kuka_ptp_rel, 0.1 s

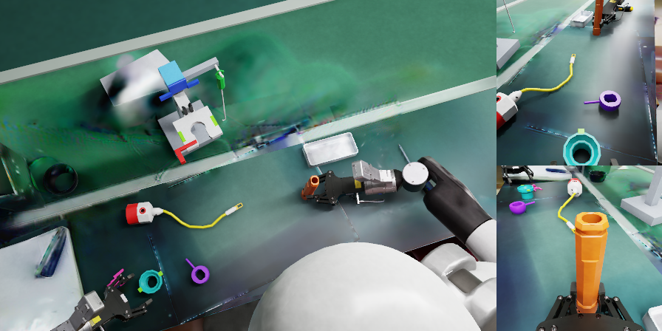R joints -33 44 8 -93 29 -17 56, 301 -235 45, 46 83 -31, 88 -48 1, 26. L joints 4 66 18 -88 -29 -11 -66, 308 270 55, 12 -80 -59, -99 -15 0, 69. Camera 153 50 1059, 28 -17 -95, -52 -86 0

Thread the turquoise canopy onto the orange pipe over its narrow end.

R: GRIP(0.0)
L: PTP_REL {A1 -1.52, A2 -0.13, A3 2.58, A4 0.14, A5 -0.06, A6 -0.11, A7 1.28}
L: GRIP(69.3)
